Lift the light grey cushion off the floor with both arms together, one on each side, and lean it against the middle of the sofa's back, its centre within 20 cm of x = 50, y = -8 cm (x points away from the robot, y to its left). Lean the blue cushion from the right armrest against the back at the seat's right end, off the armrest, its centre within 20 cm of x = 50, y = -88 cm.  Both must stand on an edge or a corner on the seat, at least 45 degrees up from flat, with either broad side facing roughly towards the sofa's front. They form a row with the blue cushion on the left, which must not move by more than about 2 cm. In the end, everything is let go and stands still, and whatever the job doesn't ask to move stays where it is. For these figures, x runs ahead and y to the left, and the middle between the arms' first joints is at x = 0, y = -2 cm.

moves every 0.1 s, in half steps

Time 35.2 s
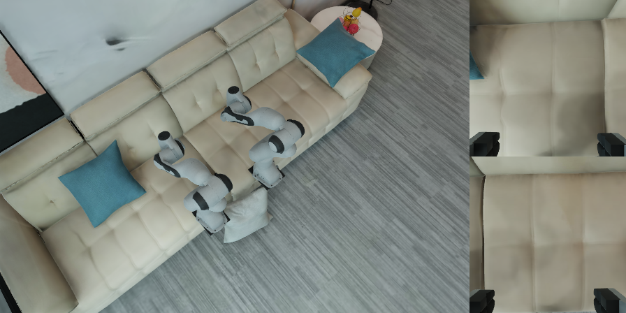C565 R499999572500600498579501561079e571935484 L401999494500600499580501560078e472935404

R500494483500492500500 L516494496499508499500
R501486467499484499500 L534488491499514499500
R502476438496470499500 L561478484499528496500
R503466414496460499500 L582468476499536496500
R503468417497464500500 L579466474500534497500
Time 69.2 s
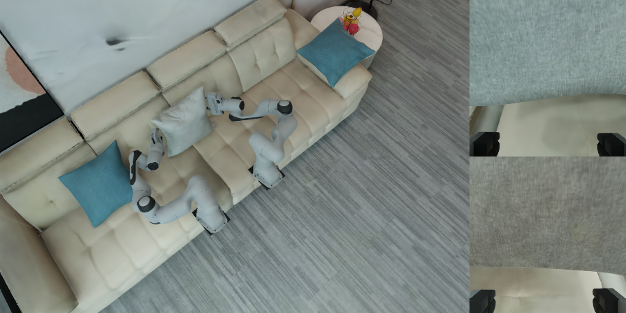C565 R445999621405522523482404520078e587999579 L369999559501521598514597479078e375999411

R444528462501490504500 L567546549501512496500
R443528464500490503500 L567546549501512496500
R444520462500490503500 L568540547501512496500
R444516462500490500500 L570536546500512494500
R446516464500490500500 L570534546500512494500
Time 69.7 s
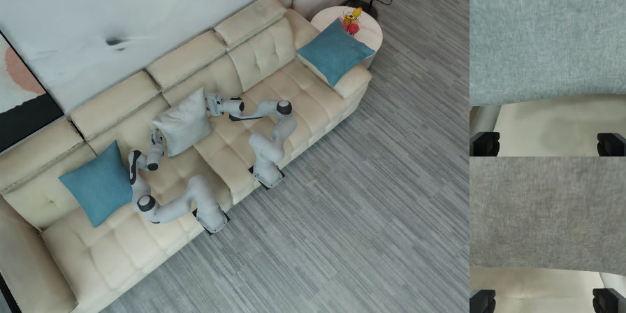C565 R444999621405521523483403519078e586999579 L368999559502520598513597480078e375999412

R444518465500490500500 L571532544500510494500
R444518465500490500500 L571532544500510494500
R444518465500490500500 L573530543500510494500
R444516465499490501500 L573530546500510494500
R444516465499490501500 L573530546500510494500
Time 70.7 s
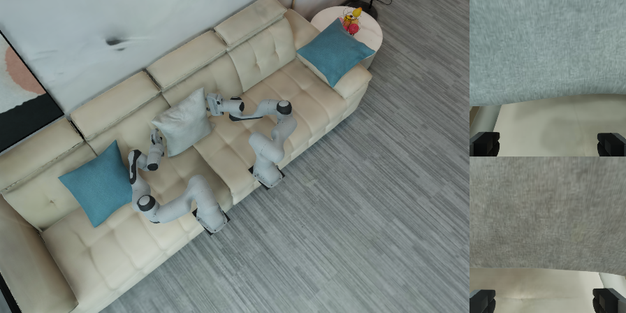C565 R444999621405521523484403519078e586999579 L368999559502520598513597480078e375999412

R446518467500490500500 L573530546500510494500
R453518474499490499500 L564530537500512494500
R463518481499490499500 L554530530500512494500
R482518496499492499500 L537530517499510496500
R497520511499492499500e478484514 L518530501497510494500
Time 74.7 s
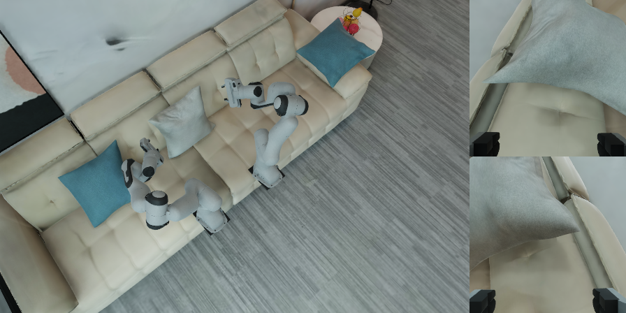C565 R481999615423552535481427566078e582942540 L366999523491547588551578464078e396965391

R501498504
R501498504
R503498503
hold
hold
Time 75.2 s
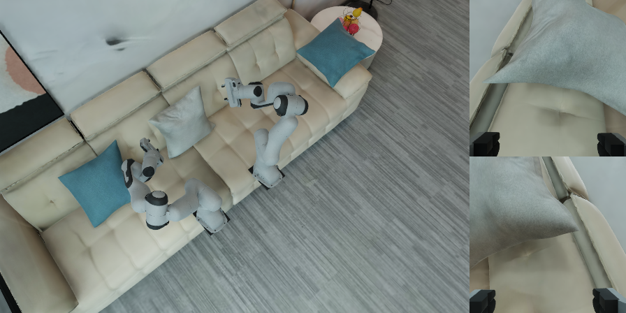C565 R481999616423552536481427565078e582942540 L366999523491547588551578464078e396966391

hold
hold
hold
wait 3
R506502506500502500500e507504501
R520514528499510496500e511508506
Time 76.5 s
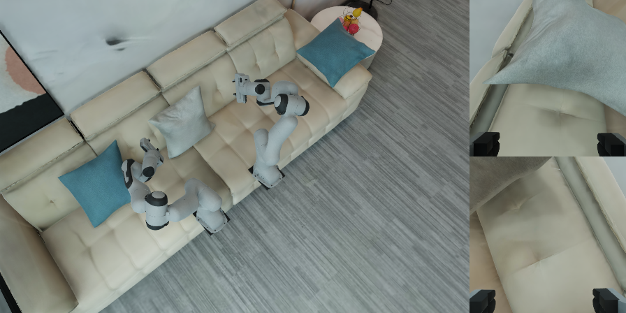C565 R503999638446564555495432573078e584944542 L366999523491547588551578464078e396966391

R650584624493558487500e553550535
R677600622494564489500e560560539
R719622625496576484500e563568545
R672602598496560487500e554560539
R722618596498570484500e557568542
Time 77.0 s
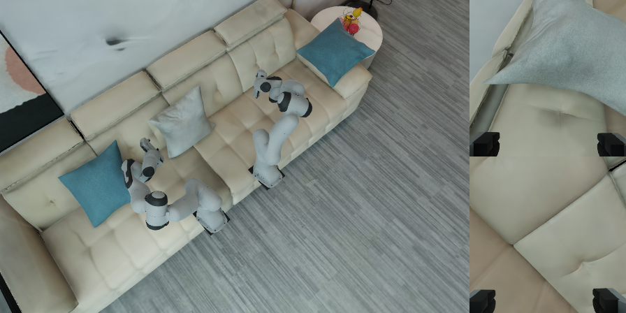C565 R543999661486570570521433571078e589949546 L366999523491546588551578464078e396966391

R770632587503582477500e560576545
R711612564503564483500e549566539
R752620551505570477500e551574542
R787622532512578470500e551580542
R722600522511560474500e540568536
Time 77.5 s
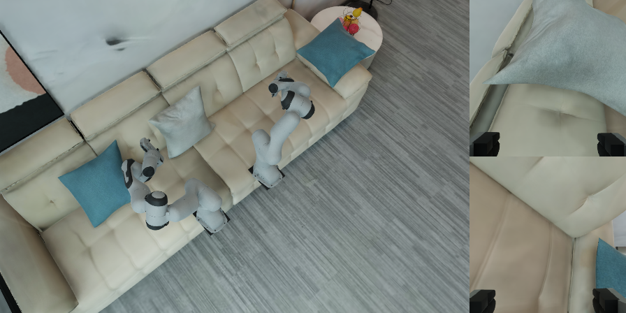C565 R596999671536564568539424551078e595957550 L366999523491546588551578464078e396966391

R749598503515562470500e541574538
R769588483519564463500e541578538
R703572484515548470500e533566532
R716564468518548464500e533570532
R717550458521546459500e530572532
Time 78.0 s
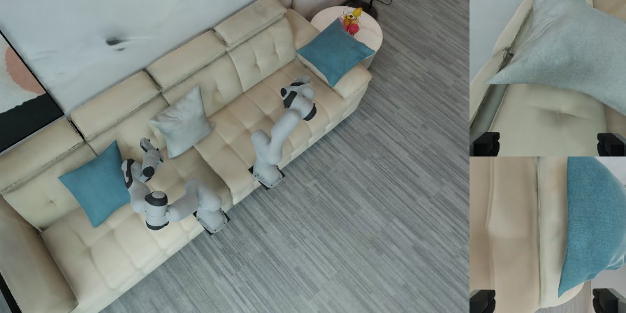C565 R643999667573543554535410525078e600964554 L366999523491546588551578464078e396966391

R730534445526546450500e529574534
R711526441523538450500e527574532
R673522446521530456500e526570528
R625526458515520464500e523564525
R573534474510512476500e517554522
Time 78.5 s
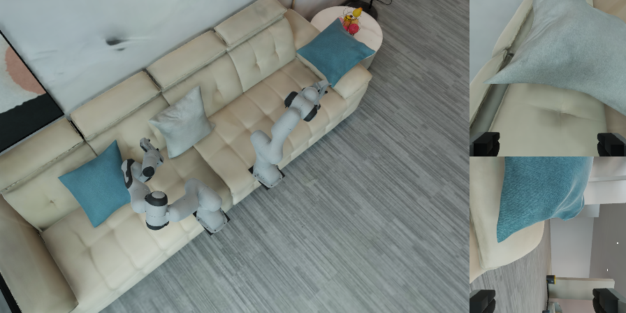C565 R681999657592509538509400502078e602971557 L366999523491546588551578464078e396966391

R531548488503504489500e513544518
R504556496
R494560497
R493562496494500500500
R496562493493500499500
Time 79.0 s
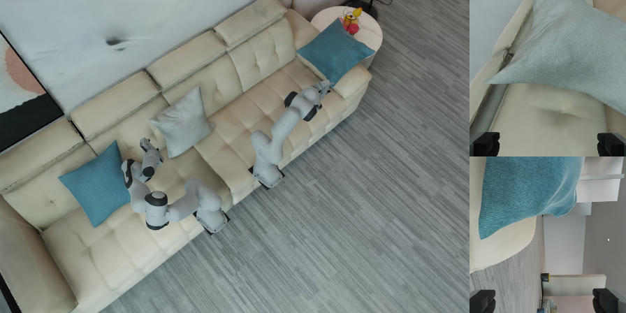C565 R683999657593504538505400499078e602972558 L366999523491546588551578464078e396966391

R497564489493500499500
R498560490494500500500
R499544493
R500522500
hold
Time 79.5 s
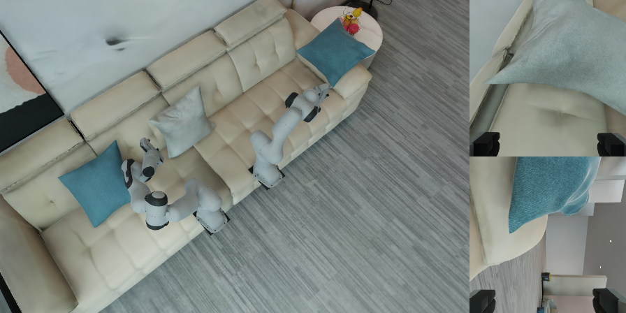C565 R683999655593505537505400502078e604977560 L366999523491546588551578464078e396966391

R501488504
R499486501
R497492500
R494496497
R494496497
R494496497
R496496496
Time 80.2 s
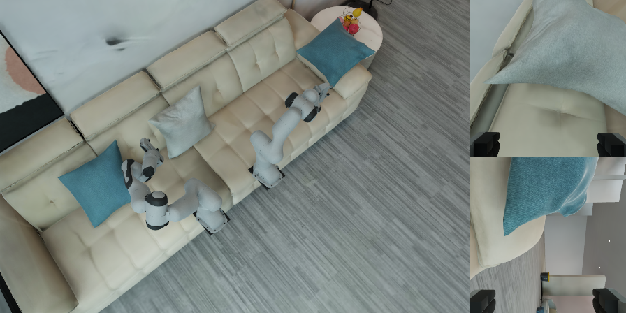C565 R683999656593505537504400501078e604977560 L366999523491546588551578464078e396966391

R496498496
R497498494
R496500493
R499500493
R499500493
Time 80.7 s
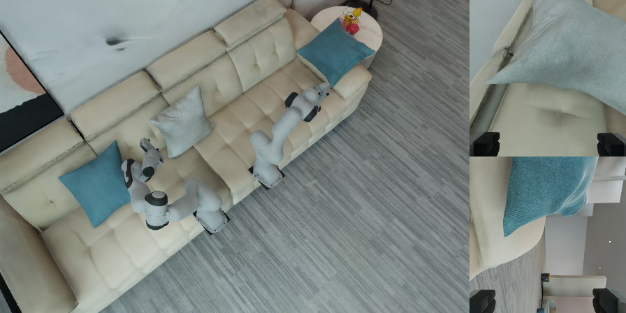C565 R683999656592505538505400502078e603976560 L366999523491547588551578464078e396966391

R500500494
R501500496
R503500497
hold
hold
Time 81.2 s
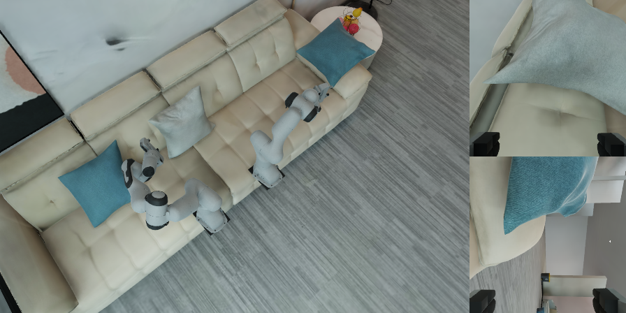C565 R683999655592505538505400502078e604976559 L366999523491547588551578464078e396966391

hold
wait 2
R510510515499494501500
R522518529497490503500
R539530552497482503500
R555540570497476503500e554596494
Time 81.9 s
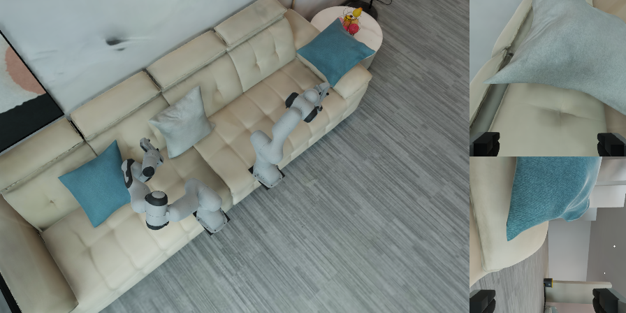C565 R683999659590508543507400504078e605977559 L366999523491547588551578464078e396966391

R562548571497476503500e558614495
R566556578499482504500
R570556583499486504500
R555546573499492501500
R542534583
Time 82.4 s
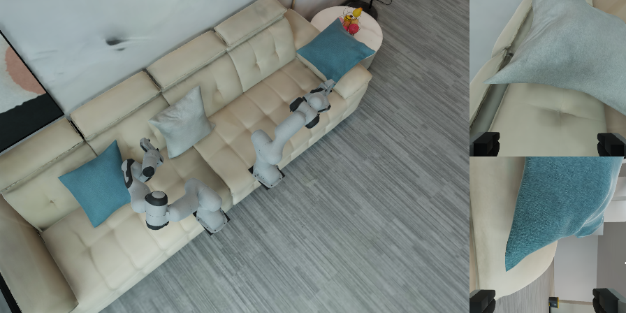C565 R692999669583514553512401507078e611992559 L366999523491547588551578464078e396966391

R532528590
R525520597
R525516597503502494500
R521486582510504487500
R519456563515504479500
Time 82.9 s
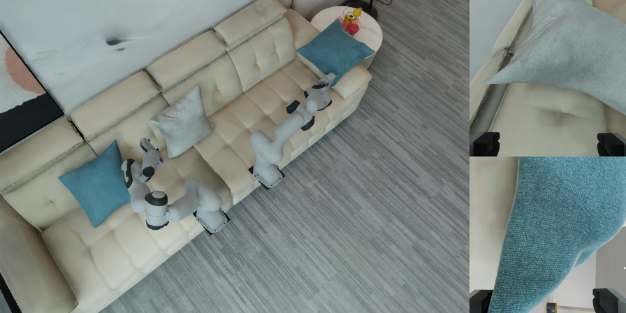C565 R695999683582512556510401507078e608999566 L366999523491547588551578464078e396966391

R512426542519506471500
R506398531522504466500
R500420520518502473460
R495450514513500481460
R490478510506498489460
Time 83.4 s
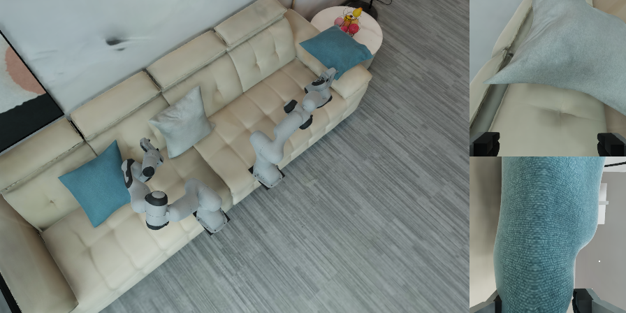C565 R697999688584495553496400497045e605999569 L366999523491547588551578464078e396966391

R490496507504498493460
R492498506504498493463
R493496507504498493463
R493494507504498493463
R494494506
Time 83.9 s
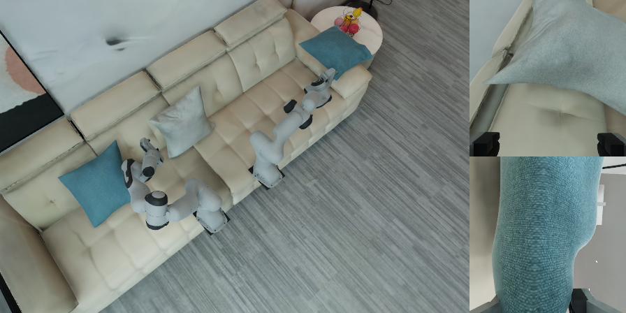C565 R697999688584493554494400496038e605999569 L366999523491547588551578464078e396966391

R494492506
R496492504
R497494503
R501494501
R503496500
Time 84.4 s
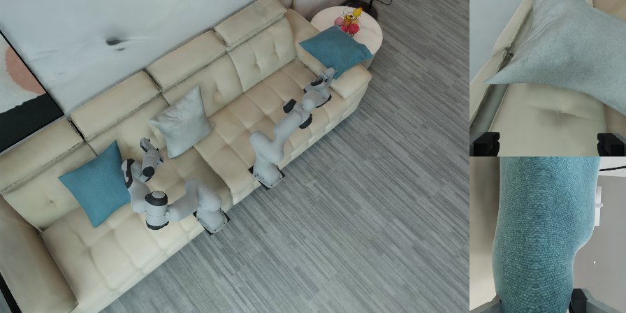C565 R696999689584491554493400495038e604999569 L366999523491547588551578464078e396966391

hold
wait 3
R497478494493500501490
R491454492486500503490
R480412483473500507490
R471376475461502512490
